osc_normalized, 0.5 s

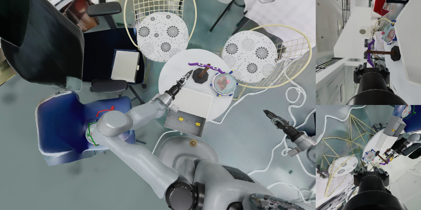R 418 -240 198, 62 60 -50, -24 75 61, 31. L 558 204 182, 86 -51 -4, -6 -3 -100, 34. Camera 221 327 1141, 12 2 -99, 20 -98 0

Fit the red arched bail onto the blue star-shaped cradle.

[0.000, 0.000, 0.000, 0.000, 0.000, 0.000, 0.38, -0.263, 0.337, -0.079, -0.136, 0.293, 0.185, 0.31]
